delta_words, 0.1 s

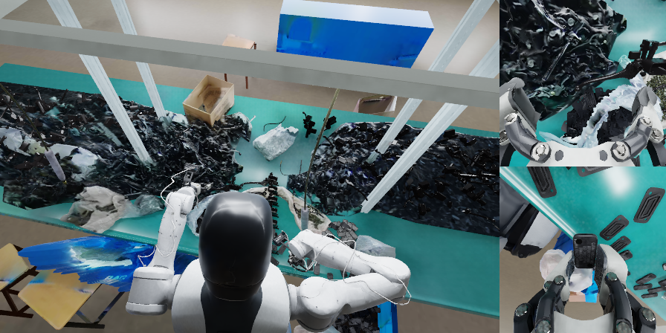R 226 1270 319, 0 100 -1, 78 1 62, 26. L -245 1138 674, 18 60 78, 98 0 -22, 120. Camera 1362, 1 83 56, 100 -1 0

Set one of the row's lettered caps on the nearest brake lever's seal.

R left 25 up 3 away 13 tipaway 1 ccw 6 close 11
